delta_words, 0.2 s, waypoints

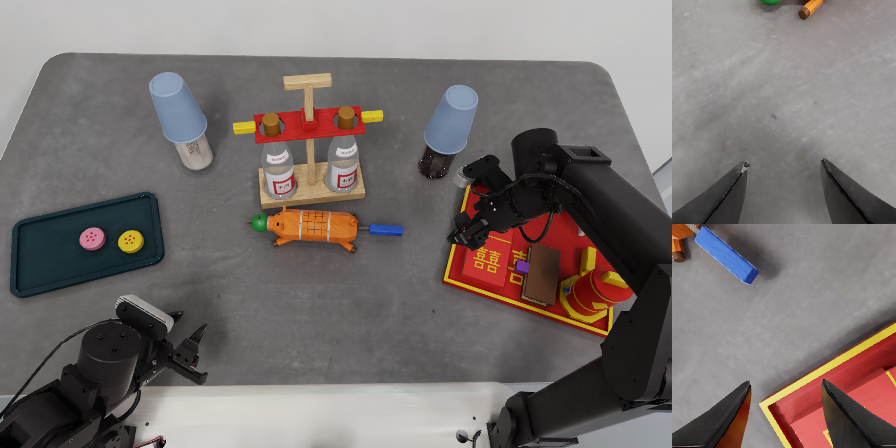R 235 652 324, -38 92 9, 77 26 58, 42. L -213 684 169, 34 68 65, 88 0 -47, 43. Camera 747, 3 89 46, 100 -3 0

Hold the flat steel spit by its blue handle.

R left 38 down 10 away 13 tipaway 10 ccw 21 tipleft 9 open 1 L left 1 away 1 tipaway 0 open 1
